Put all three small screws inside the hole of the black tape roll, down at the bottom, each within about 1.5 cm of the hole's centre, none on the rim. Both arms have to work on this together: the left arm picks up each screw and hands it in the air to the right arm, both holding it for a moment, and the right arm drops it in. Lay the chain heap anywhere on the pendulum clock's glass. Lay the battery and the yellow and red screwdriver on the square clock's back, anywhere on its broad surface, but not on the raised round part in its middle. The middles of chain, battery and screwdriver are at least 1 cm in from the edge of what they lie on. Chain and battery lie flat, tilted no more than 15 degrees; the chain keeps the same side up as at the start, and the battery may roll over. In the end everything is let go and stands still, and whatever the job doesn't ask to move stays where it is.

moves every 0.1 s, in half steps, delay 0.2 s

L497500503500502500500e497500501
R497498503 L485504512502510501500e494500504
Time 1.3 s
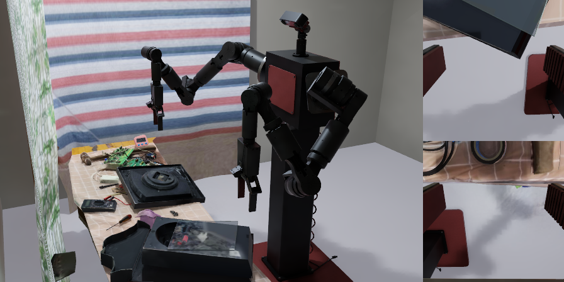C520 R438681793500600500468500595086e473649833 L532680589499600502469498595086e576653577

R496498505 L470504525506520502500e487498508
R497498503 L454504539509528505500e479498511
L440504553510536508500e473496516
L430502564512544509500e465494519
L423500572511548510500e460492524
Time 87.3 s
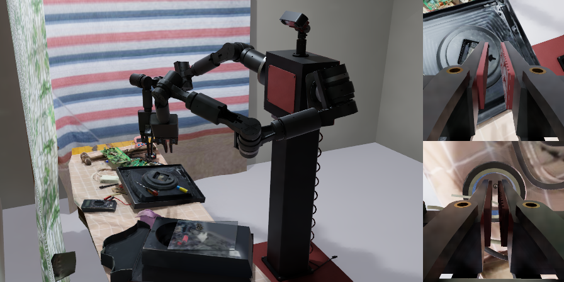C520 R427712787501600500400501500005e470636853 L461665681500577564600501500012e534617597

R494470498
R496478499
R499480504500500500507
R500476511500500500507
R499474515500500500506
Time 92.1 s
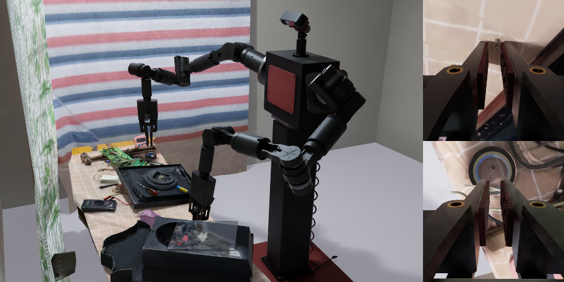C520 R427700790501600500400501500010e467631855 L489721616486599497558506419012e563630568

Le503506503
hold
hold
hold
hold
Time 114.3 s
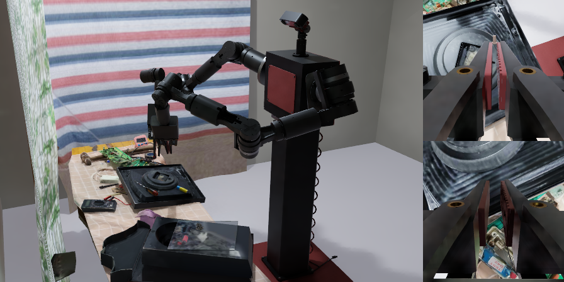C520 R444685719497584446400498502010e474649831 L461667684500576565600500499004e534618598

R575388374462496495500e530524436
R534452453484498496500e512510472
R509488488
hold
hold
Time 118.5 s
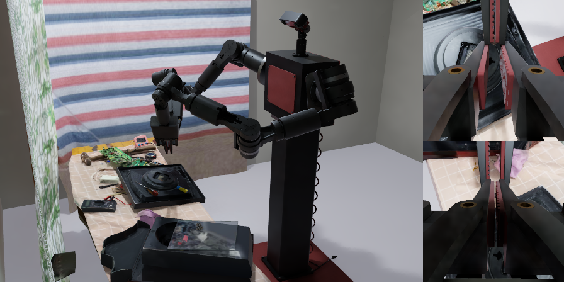C520 R461664685501564423400501500001e481656814 L461667683500576564600500500011e534618598

L499492491
hold
hold
hold
R486522521508500501500e494496511
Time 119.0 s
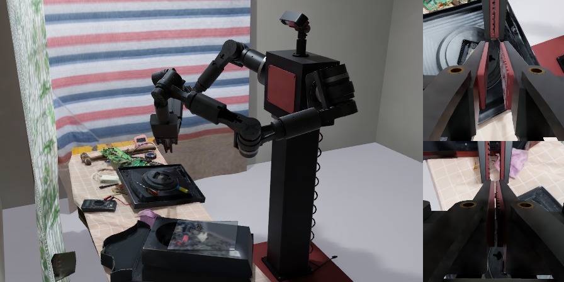C520 R461664685501564423400501500001e480655817 L461665681500576564600500500011e534617597

R450580584526500503500e478486543
R408638671550500508500e464470583
R383662751568502506500e453452611
R423598670544504503500e470464572
R426578699546504502500e472456577
R419578783565500498500e466432598
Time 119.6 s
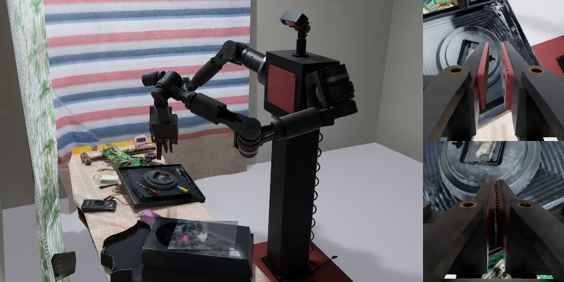C520 R441694728498590456400497499001e473647834 L461665681500576564600500500011e534617597

R438550707548504498500e475448570
R456518680539504497500e481448557
R464508700543502494500e482442562
R471498657534506495500e487452548
R486494567513504498500e494478521
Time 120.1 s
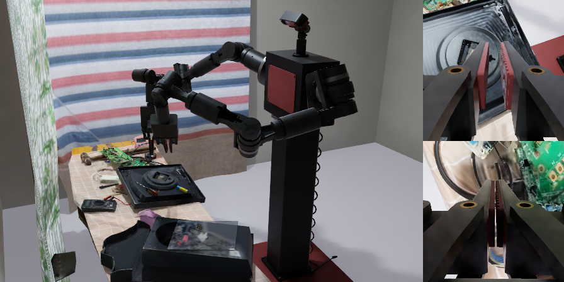C520 R429703779500600494400500498001e468637848 L461665681500576564600500500011e534617597

R497498514
hold
hold
hold
R500510500
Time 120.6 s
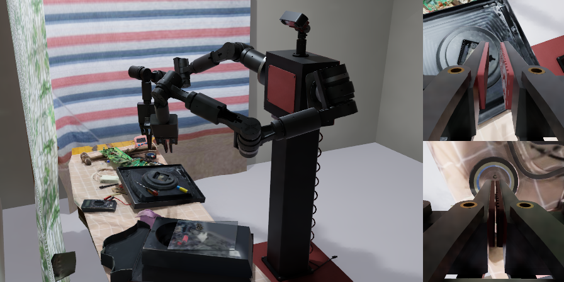C520 R427703787501600500400501500001e468633853 L461665681500576564600500500011e534617597

R500524500
R500530500
R502530501
R502520501
R500522500
R500528500
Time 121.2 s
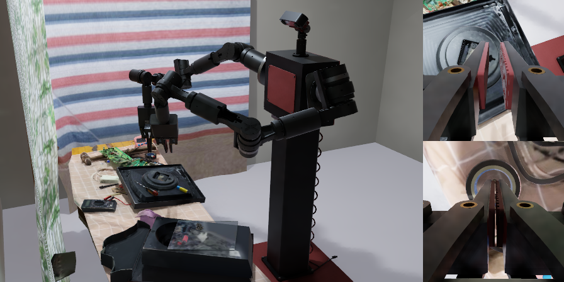C520 R427708787501600500400501500001e469635853 L461665681500576564600500500011e534617597

R502522501
R502510501500500500508
R500502500500500500508
R500500500500500500507
R500500500500500500505
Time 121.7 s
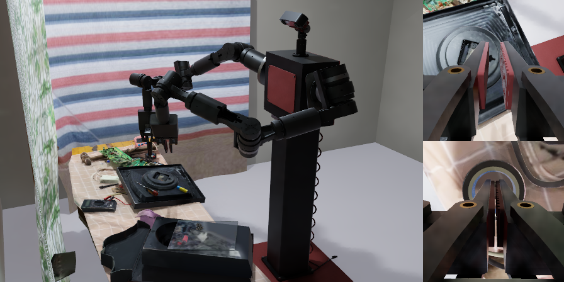C520 R427712787501600500400501500003e470636853 L461665681500576564600500500011e534617597

hold
hold
R498488499
R496476499
R494472498
R494470498
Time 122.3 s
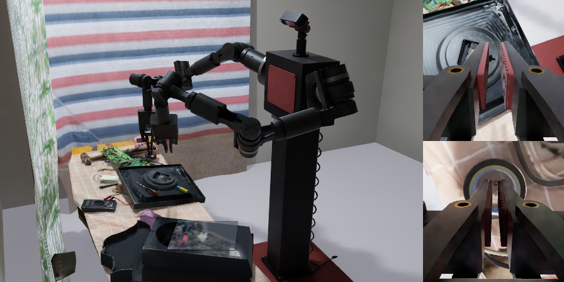C520 R427711787501600500400501500005e469636853 L461665681500576564600500500011e534617597

R496482499
R499482504500500500507
R500478511500500500507
R499474515500500500506
R501474515
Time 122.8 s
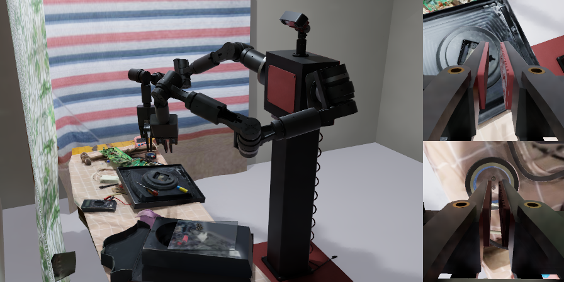C520 R426705788501600500400501500009e468633853 L461665681500576564600500500011e534617597

R501474515
R500484511
R499494504
hold
hold
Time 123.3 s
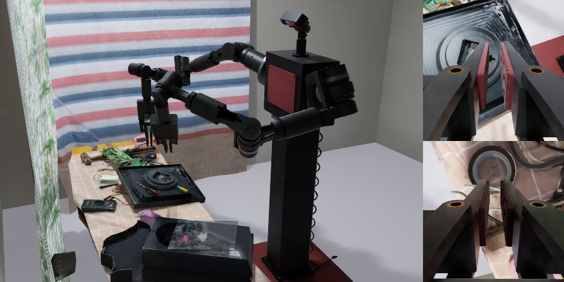C520 R427700790501600500400501500010e467631855 L461665681500576564600500500011e534617597

hold
L500500500500500500507
L500500500500500500507
L500500500500500500506
hold
hold
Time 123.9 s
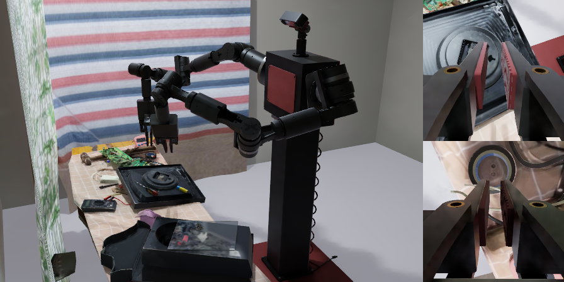C520 R427700790501600500400501500010e467631855 L461665681500576564600500500014e534617596

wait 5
L496526475490502505500e505502493
L493592408468512518500e515510476
L495658326443524528500e532520454
L509686271427536527500e541524445
L525676254422544521500e545524442
L533632293436542513500e541520451
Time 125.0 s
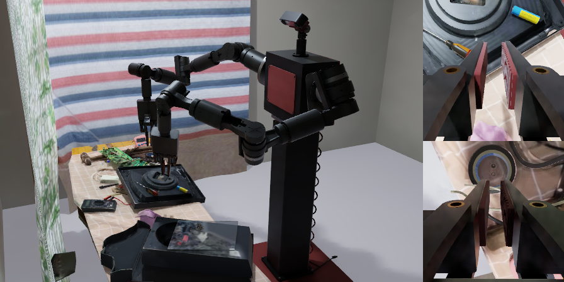C520 R427700790501600500400501500010e467631855 L460692650493594534597515479014e538620590

L530582360457528506500e530514464
L516532440482510502500e514506486
L505506487
L500502500
hold
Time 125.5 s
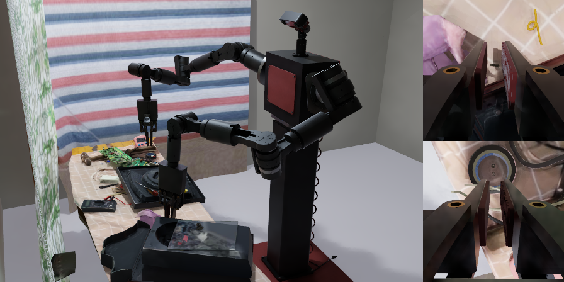C520 R427700790501600500400501500010e467631855 L465711620491600503589509455014e545623582

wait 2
L500504500500500500506
L498510499500500500506
L499512497500500500505
L499510497
L499510497
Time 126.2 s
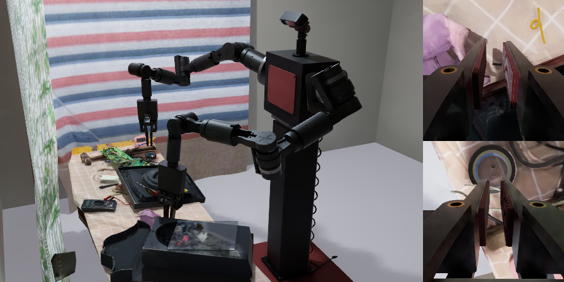C520 R427700790501600500400501500010e467631855 L465711619490599504589510455016e545623582

L499508497
L498508499
L500508500
L501506498
L501504498
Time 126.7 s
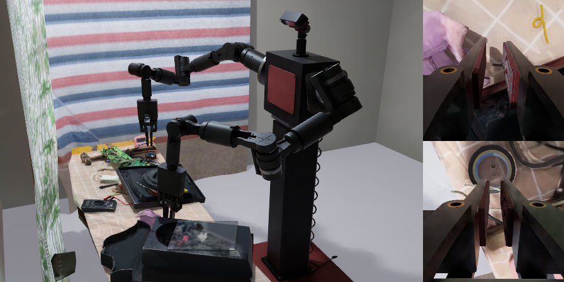C520 R427700790501600500400501500010e467631855 L464713619490599504589510455016e545624582

L498504499
L499504497
L499504497
L499504497
L499506497
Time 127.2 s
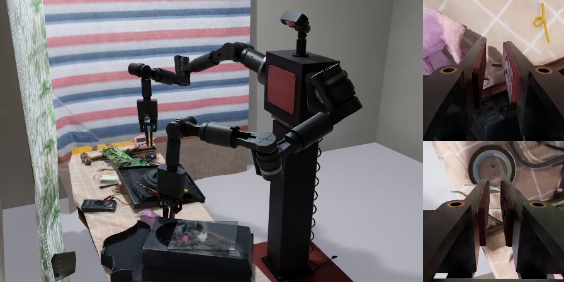C520 R427700790501600500400501500010e467631855 L464714619491599504589510455016e546624582

L499506497
L499504497
L499504497
L499506497
L501506498
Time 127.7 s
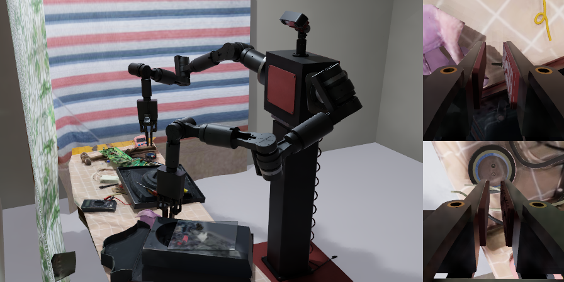C520 R427700790501600500400501500010e467631855 L464715618490599504589510455016e546625582

hold
hold
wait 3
L499502497e498504506
L496506492e501512509
L497510490e501514509
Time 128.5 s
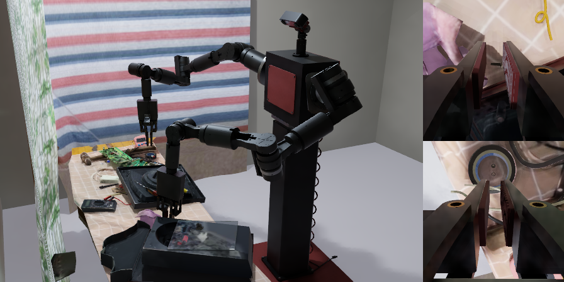C520 R427700790501600500400501500010e467631855 L464716617490599503589510455016e546625583

L499506496e500508506
hold
hold
hold
hold
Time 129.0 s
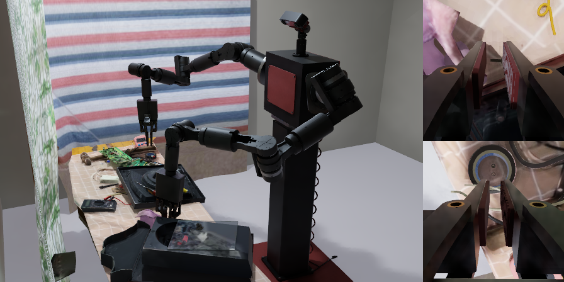C520 R427700790501600500400501500010e467631855 L463717616490599504589510455016e546628584

L501502498e499502504
L500506494e501508504
L500506494e502510507
L501504498e500506506
hold
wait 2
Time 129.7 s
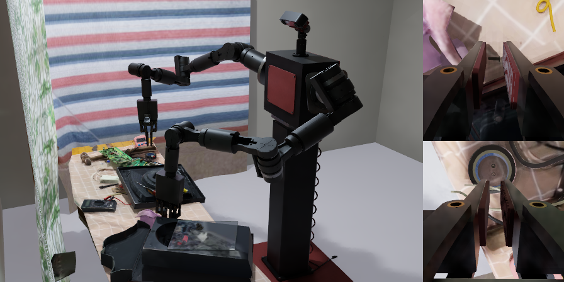C520 R427700790501600500400501500010e467631855 L463718615490599503589510455016e547629584

hold
L500502500e498502506
L500506500e499508508
L500508500e498510510
L500506500e499506508
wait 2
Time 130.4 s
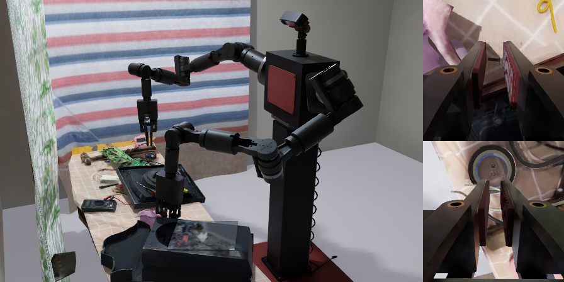C520 R427700790501600500400501500010e467631855 L463719615490599504589510455016e547630585

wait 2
L500502500498500499495
L500500500500500500495
L500500500500500500495
L500502500500500500494
L500502500500500500495
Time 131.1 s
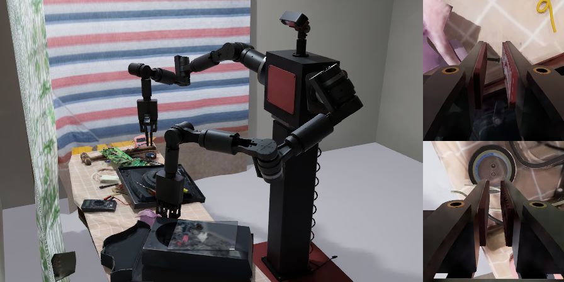C520 R427700790501600500400501500010e467631855 L463719615491600503589510455013e547631585

L498500499500500500495
L497500501500500500495
L499500502500502500495
L500502500500502500506
hold
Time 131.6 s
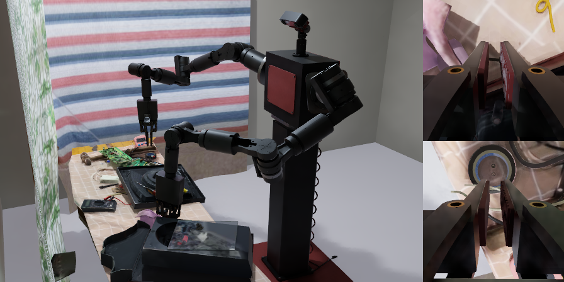C520 R427700790501600500400501500010e467631855 L463719615491600503589509455011e547630585

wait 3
L499494502
L502488505
L508490513
L513496522
L513498524
